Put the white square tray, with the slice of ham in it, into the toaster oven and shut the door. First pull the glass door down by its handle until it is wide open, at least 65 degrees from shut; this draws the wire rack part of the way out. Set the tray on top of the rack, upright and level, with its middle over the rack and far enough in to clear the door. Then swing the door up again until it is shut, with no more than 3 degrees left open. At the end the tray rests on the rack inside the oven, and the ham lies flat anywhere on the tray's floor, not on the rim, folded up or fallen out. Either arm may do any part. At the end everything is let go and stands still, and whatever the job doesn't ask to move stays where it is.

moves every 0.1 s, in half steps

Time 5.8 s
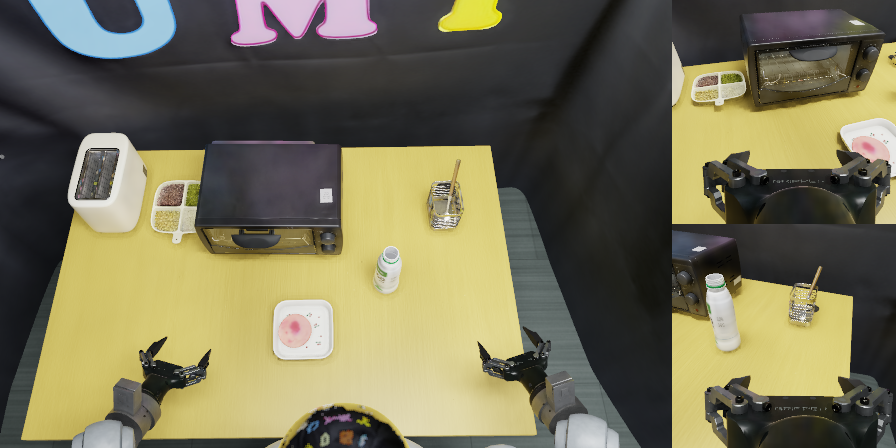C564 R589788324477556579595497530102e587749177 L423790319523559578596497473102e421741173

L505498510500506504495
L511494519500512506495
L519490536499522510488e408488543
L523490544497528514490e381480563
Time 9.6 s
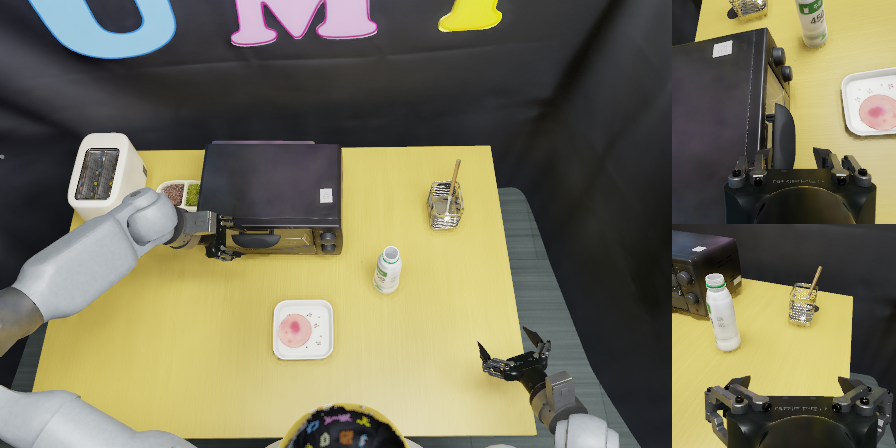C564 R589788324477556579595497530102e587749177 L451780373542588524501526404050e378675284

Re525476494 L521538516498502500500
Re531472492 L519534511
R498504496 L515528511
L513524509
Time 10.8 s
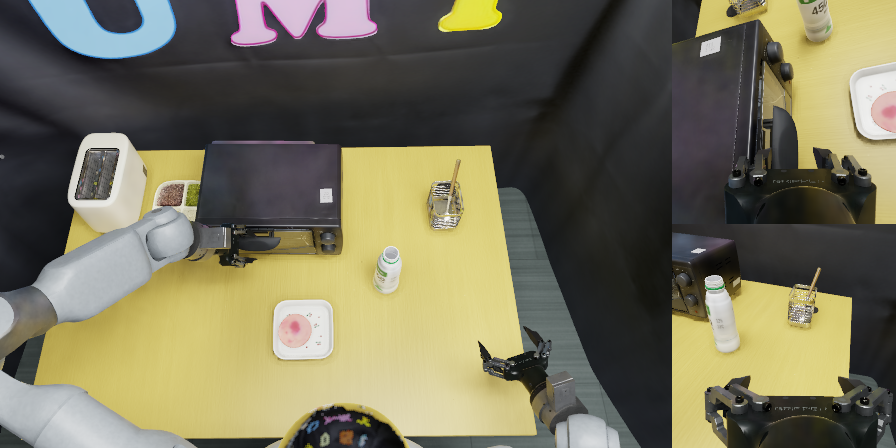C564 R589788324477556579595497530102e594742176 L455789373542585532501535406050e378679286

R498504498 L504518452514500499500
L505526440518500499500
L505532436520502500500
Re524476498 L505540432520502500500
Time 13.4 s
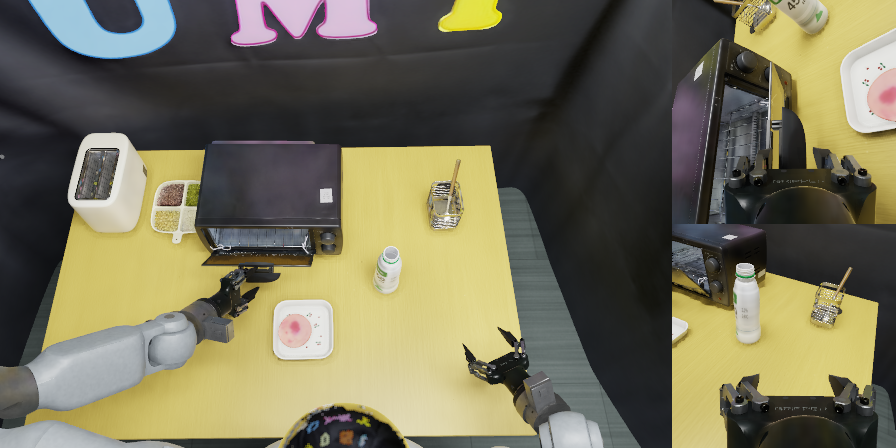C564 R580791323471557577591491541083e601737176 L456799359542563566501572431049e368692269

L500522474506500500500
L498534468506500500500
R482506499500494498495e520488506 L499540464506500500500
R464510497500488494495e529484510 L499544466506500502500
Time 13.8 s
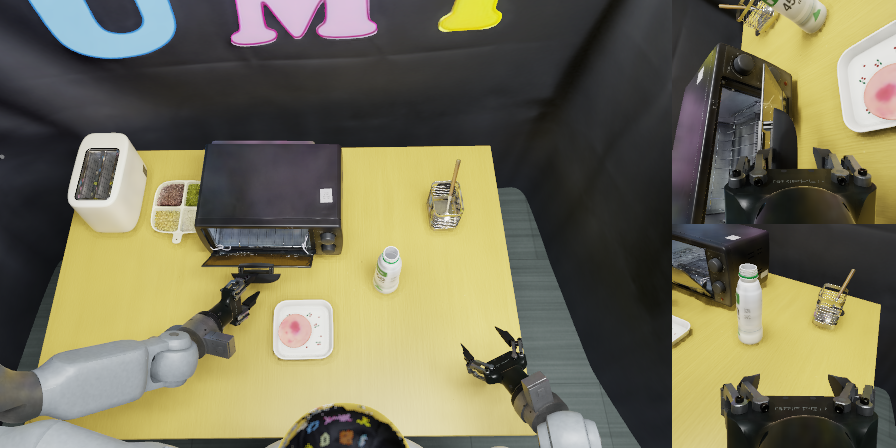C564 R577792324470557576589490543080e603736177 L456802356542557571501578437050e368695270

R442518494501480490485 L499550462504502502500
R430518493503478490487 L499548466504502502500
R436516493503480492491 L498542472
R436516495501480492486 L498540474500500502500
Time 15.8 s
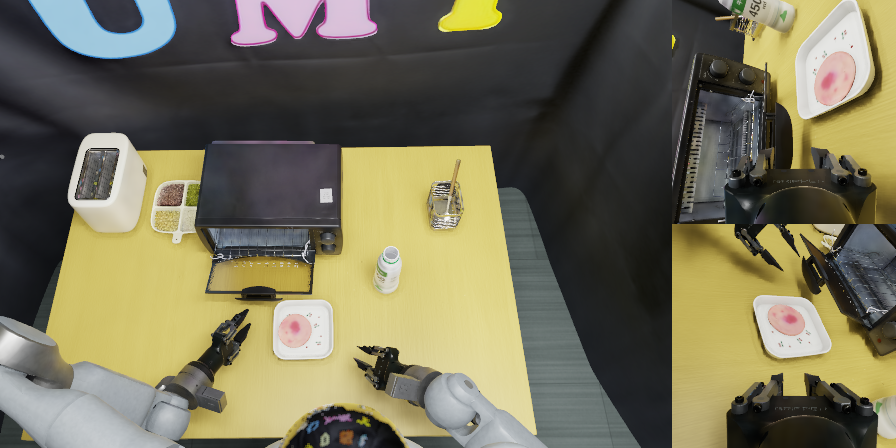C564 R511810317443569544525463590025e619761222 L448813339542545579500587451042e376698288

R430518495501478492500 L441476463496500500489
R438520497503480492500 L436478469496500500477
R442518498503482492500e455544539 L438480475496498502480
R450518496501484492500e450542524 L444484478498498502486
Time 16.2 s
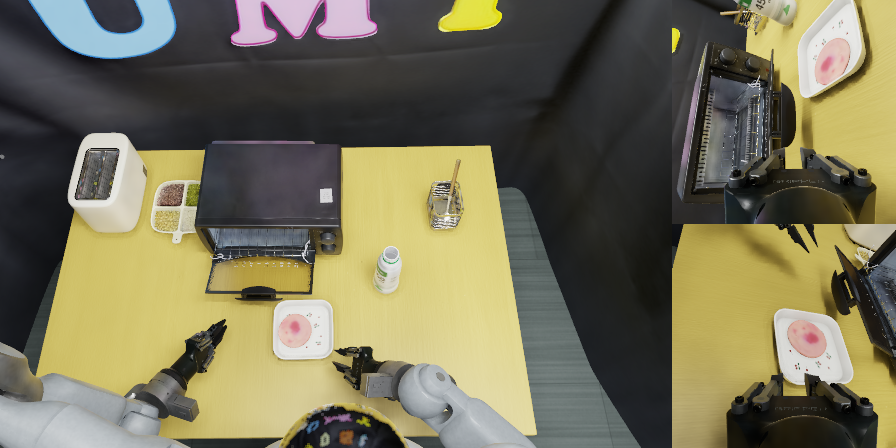C564 R498813316442572537510461591025e612770231 L436807334542545579500587450017e373688281

R456512499500488496500 L457486481
R476508500500494498500 L473496486
R482508501500494496500e466520495 L479496488496500502490
R482510499500494496500e457524489 L477494488496500500491
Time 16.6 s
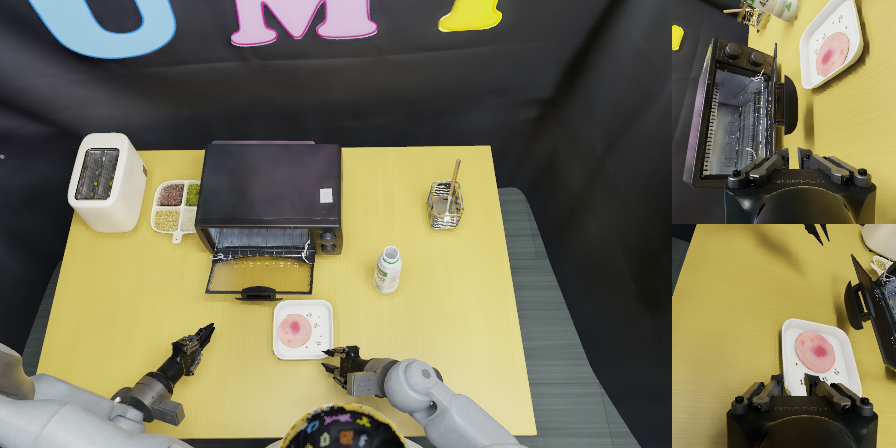C564 R492815315441573534503460592025e605775234 L430805332542546579501586450008e374683281

R480508500500496498500 L477496488498500500495e500484494
R488510501 L481500489e499490492
R490508501500496498500e467514485 L483500491
R492508499e460516475 L487500491
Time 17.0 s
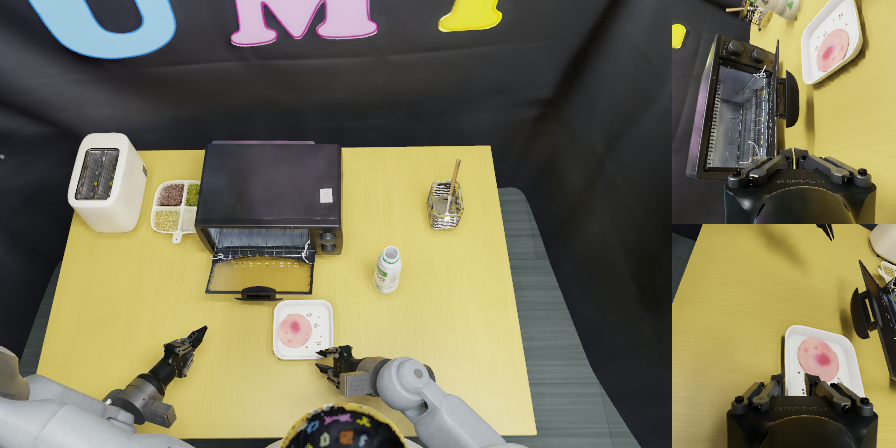C564 R489816315441574532499459591025e599778232 L427804331542545579501586450003e374681280

R494506500498498500500 L489500491
R494506500 L489500491
R494506504500498498500e465512483 L486500493
R494506500e456512473 L490500493
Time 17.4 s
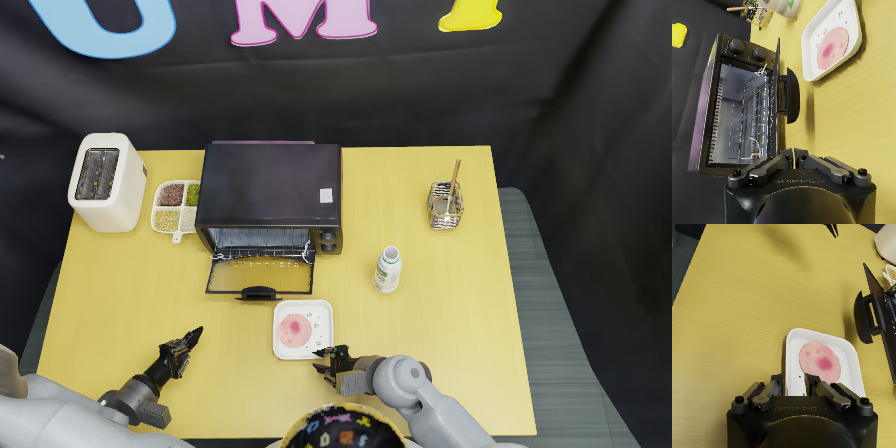C564 R487816315441574531497459591025e594780230 L425803330542546579501586450003e375679281

R498504500 L494502494
R504504502 L498504494
R504504502 L500504494
R504504500 L500504494
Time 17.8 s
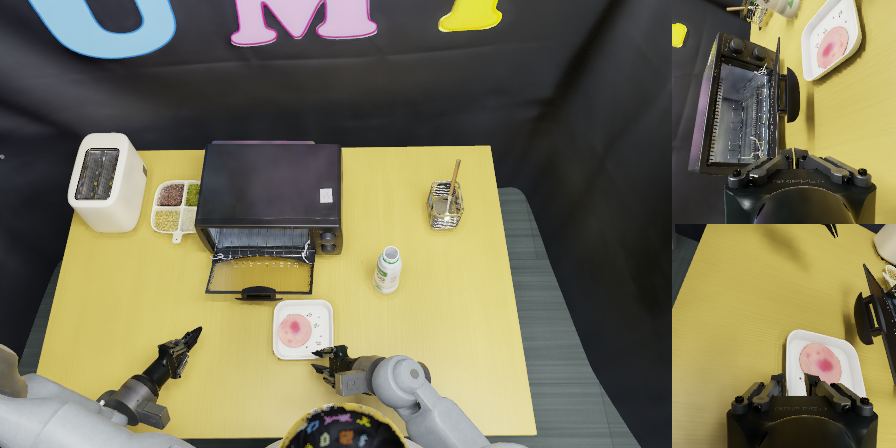C564 R487816315441574531497460591025e591780228 L425803330542546579501586450003e375679281

R504504500 L498504496
R502504502
hold
hold
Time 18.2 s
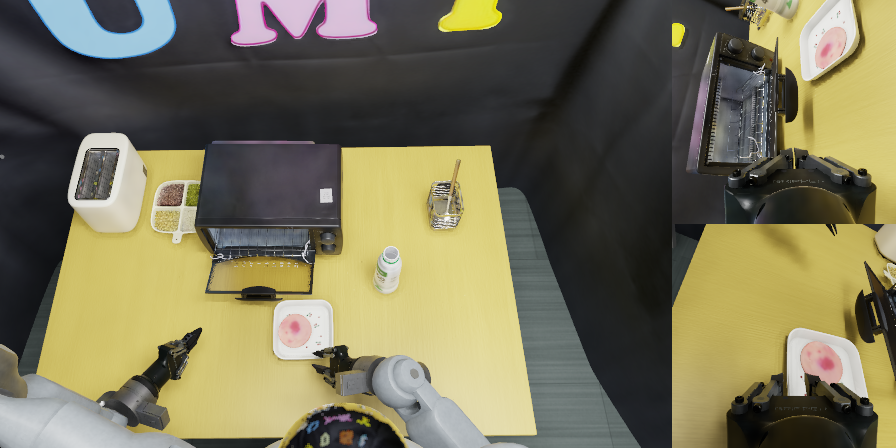C564 R487817315441575531497460592025e591780228 L425803329542546578500586449003e375679281

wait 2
R494516502
R488532501
R482542499
R478540502e461510487
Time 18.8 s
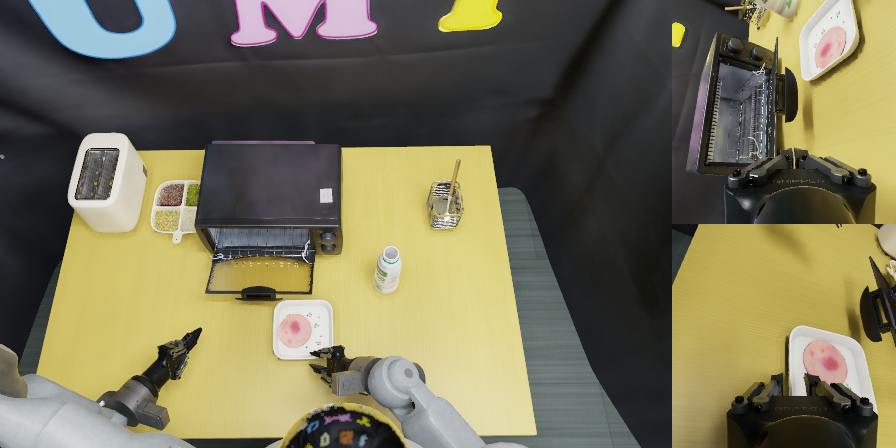C564 R485822316441574532497459591025e589781227 L425803329542546578500586449003e375679281

R477534506498500500488e461510491
R479530506498502500488
R490518505500502498479
R492506497498500500485
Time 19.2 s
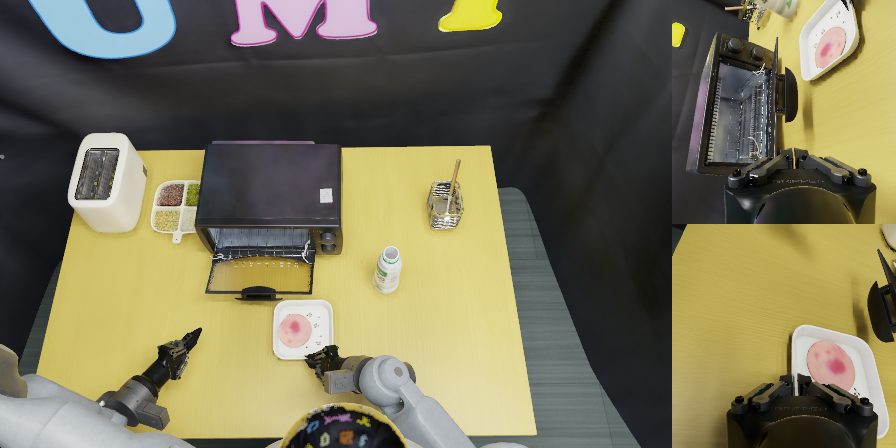C564 R482827318442575532498460591006e584782226 L425803329542546578500586449003e375679281

R496500498500500500493
hold
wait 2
R501494482
R504486468
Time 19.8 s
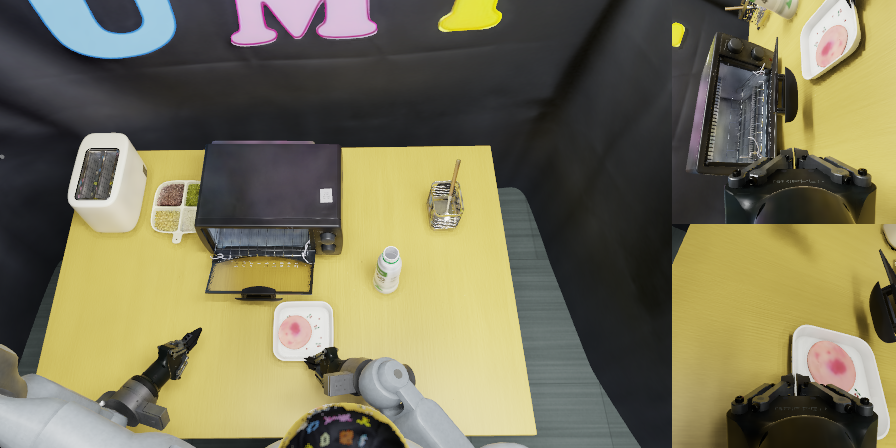C564 R482826315442575532498460592004e584782225 L425803329542546578500586449003e375679281

R505474454
R506466450
R499444464
R495426482e479502488
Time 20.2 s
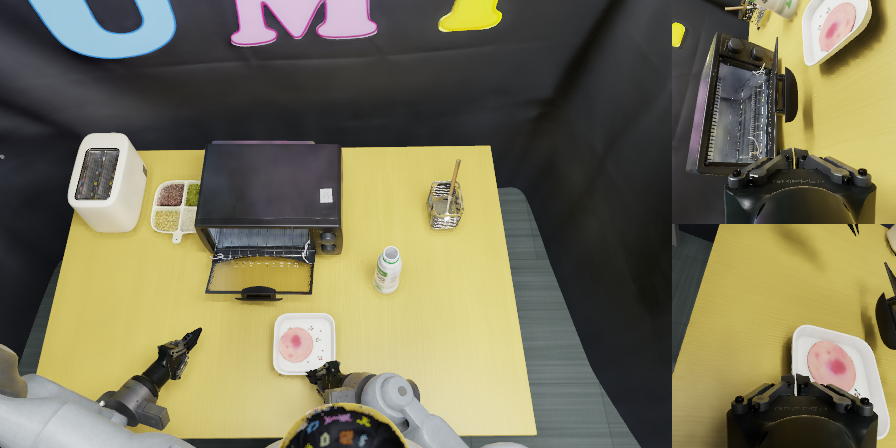C564 R483819307443576531497460592004e586780220 L425803329542546578500586449003e375679281

R492410499e466510501
R492408505
R493416510
R491422507
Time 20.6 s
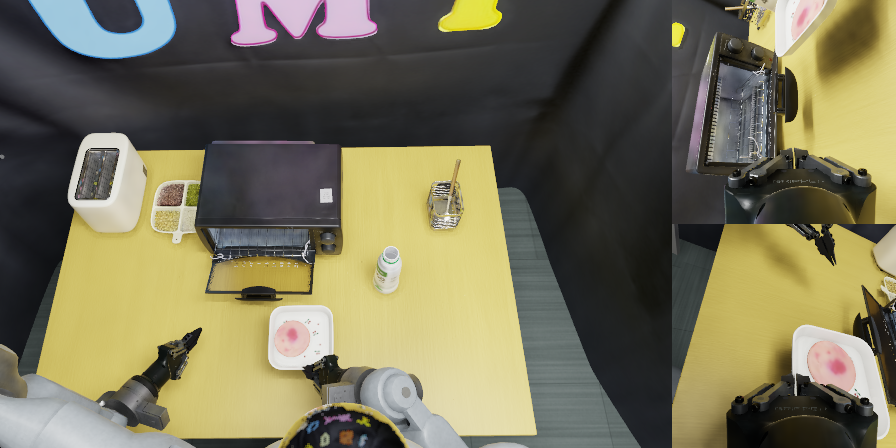C564 R482803307442576531498461592004e581782223 L425803329542546578500586449003e375679281

R494454506e477510514
R496478506e484504499
hold
hold
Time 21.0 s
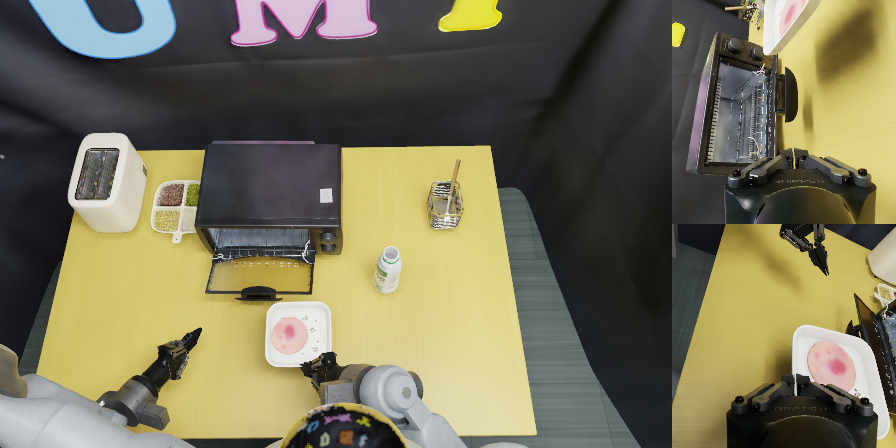C564 R482799308442575532498460591004e578784226 L425803329542546578500586449003e375679281

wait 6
R490500521
R481500541
R471502560
R463502563
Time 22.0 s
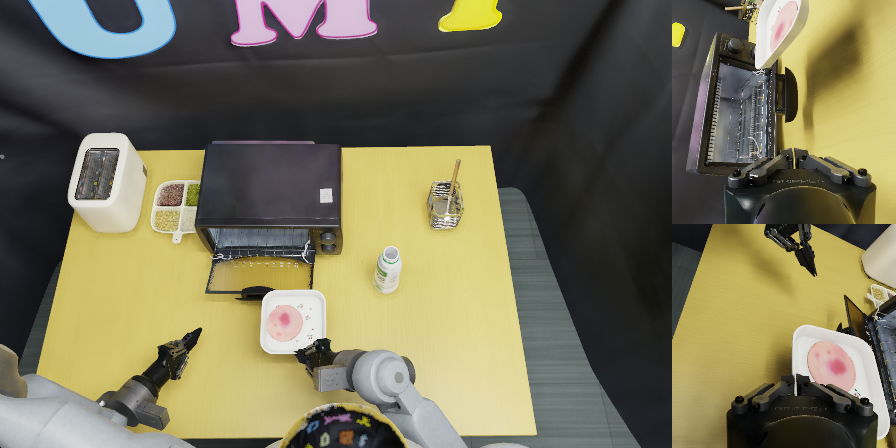C564 R478799316442575532498459591004e573786233 L425803329542546578500586449003e375679281

R461502565
R475502540
R475504540e490502555
R466504552e487500571
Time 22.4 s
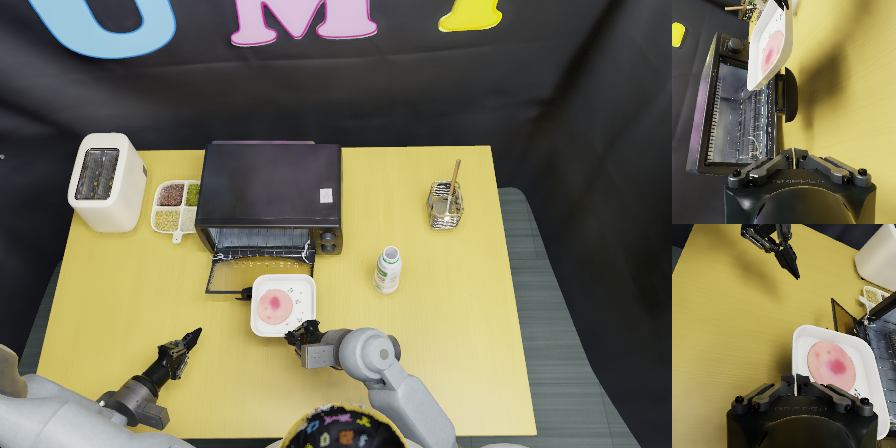C564 R472799326442575532498460591004e568787245 L425803329542546578500586449003e375679281

R461502565500502500497
R471502542
R475504544e492494556
R474504558e493490572
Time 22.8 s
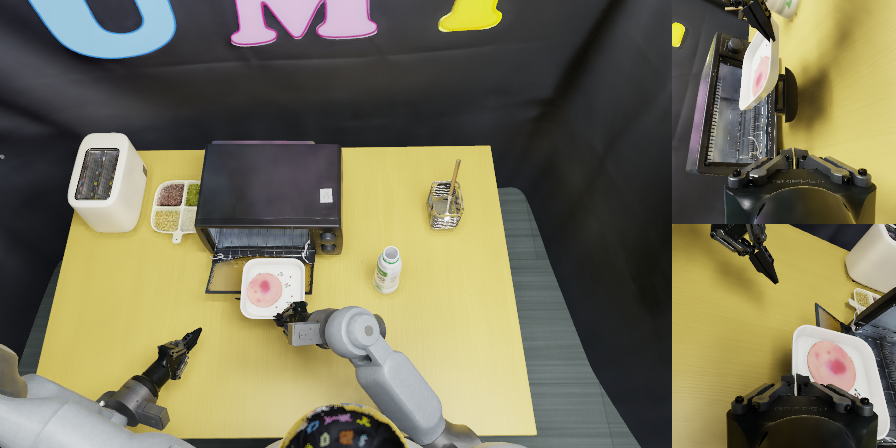C564 R465799336441574532499460592004e563787256 L425803329542546578500586449003e375679281

R472504572
R478504547
R486504551
R487504563e503482566
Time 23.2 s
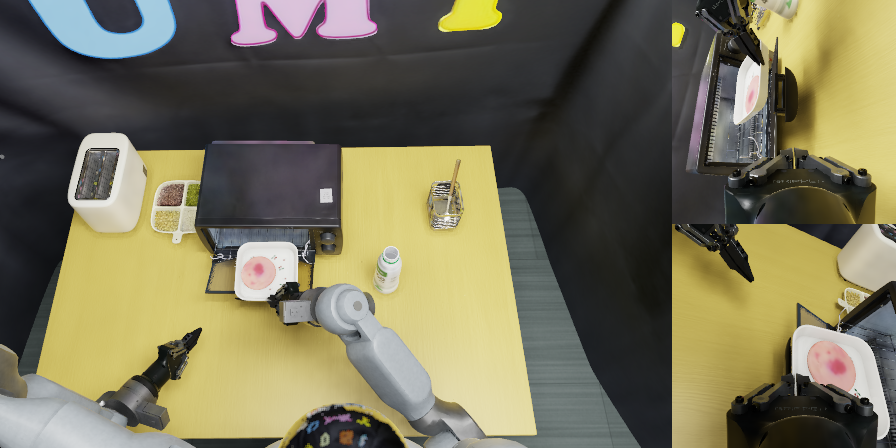C564 R461799347441574532499460592004e560785266 L425803329542546578500586449003e375679281

R488502577e508476579
R498506550
R501514546
R499518560
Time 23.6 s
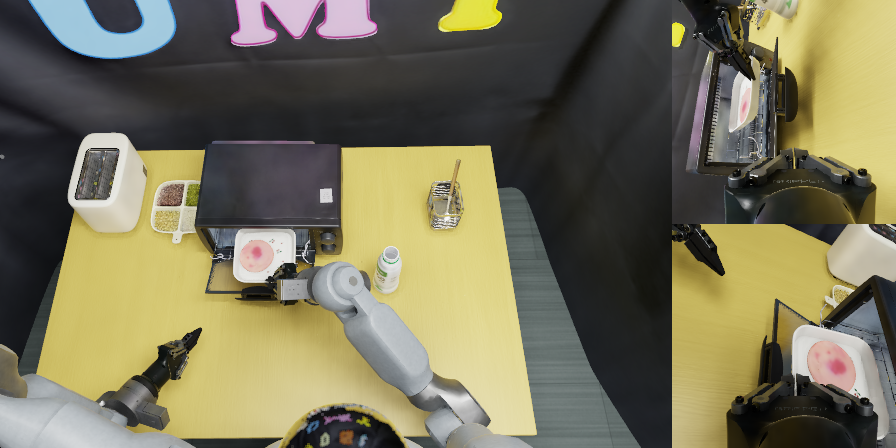C564 R460800358441574532498460591004e561781277 L425803329542546578500586449003e375679281

R503518568e512478553
R503518564e518474558
R507522569
R505522565
